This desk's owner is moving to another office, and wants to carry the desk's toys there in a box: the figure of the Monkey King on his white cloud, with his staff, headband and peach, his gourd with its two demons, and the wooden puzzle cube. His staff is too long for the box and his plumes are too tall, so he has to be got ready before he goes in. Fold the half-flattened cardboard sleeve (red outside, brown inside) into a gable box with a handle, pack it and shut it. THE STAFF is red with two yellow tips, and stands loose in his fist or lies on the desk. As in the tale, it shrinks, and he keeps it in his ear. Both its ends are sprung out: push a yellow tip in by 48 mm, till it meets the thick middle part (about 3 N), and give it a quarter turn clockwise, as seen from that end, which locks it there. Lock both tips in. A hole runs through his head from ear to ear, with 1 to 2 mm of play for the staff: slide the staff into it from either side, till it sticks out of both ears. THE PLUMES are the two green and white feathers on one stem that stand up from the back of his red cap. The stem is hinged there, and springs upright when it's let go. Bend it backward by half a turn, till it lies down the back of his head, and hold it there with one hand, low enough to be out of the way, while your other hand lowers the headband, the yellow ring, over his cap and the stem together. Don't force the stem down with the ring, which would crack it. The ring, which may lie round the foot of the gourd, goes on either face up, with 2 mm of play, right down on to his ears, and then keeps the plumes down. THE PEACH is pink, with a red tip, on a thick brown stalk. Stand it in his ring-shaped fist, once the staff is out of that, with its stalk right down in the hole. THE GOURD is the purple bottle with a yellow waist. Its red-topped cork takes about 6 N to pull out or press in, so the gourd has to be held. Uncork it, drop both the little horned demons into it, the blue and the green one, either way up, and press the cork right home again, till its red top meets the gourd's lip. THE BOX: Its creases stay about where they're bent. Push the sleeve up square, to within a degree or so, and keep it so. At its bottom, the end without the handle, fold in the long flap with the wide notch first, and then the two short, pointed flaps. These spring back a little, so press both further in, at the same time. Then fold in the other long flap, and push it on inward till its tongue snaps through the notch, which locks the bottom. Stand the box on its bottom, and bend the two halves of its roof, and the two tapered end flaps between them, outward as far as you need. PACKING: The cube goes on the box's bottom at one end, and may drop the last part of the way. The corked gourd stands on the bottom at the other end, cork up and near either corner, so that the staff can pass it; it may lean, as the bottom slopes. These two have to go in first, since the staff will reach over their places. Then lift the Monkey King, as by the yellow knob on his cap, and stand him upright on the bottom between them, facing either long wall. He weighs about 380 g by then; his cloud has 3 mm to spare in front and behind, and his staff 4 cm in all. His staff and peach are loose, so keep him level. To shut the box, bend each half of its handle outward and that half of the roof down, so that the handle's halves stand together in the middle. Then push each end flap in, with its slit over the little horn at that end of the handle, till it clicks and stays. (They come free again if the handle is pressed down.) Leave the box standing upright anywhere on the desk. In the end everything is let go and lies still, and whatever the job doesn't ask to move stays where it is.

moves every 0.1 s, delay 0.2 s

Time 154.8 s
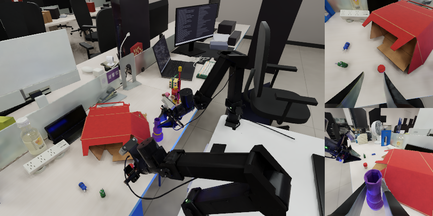C537 R494640407417520449447500585029 L468653360434563542554500584043

L466516460499484500500
L470514477500489501500
L476509490500493502500
L487503498500498502500
L493498499
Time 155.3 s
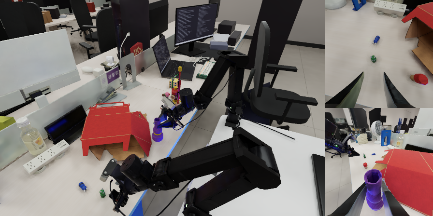C537 R494640407417520449447500585029 L456658340428566521528500596043

L497496500
L499498501
L499498501
L499498501
L499498501
L499498501
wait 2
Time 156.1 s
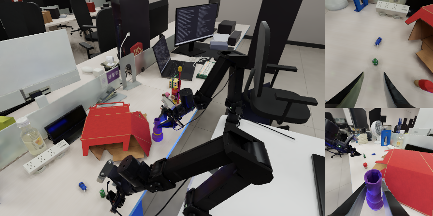C537 R494640407417520449447500585029 L453659340427565520527500596043

hold
L493506502
L487511504
L480516506
L476517507
L480513505
